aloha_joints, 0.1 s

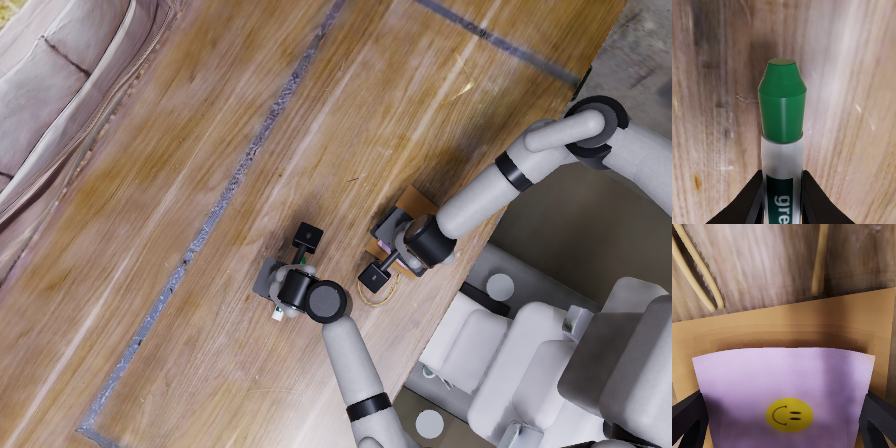R joints -63 17 -85 -88 44 65 -18, 382 -16 29, 0 0 -100, 97 -22 0, 74. L joints -45 30 -52 -86 -28 45 -77, 523 157 61, 0 1 -100, -99 -11 0, 18. Camera 435 149 1375, 6 -10 -99, -87 -50 0
[-0.785, 0.527, -0.900, -1.495, -0.485, 0.778, -1.352, 0.20, -1.096, 0.292, -1.488, -1.541, 0.761, 1.132, -0.308, 0.82]

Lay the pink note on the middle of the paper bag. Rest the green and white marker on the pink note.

[-0.785, 0.527, -0.900, -1.495, -0.484, 0.778, -1.352, 0.15, -1.091, 0.286, -1.494, -1.528, 0.755, 1.129, -0.316, 0.77]
